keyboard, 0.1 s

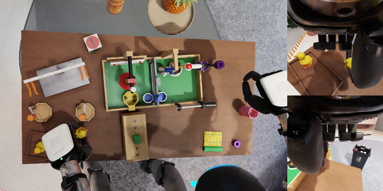R 451 710 10, -11 91 40, 22 41 -89, 0, tips -29 -88 198, -26 -104 208, -11 -72 124, 12 -75 124, 33 -86 130. L -58 799 -155, 24 97 11, -52 3 85, 31, tips 3 78 200, 4 127 207, 10 76 122, 32 81 120, 54 87 122. Camera 1016, 18 98 -5, 98 -18 0

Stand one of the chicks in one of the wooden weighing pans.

L> d1 f4 w1 q2 x31
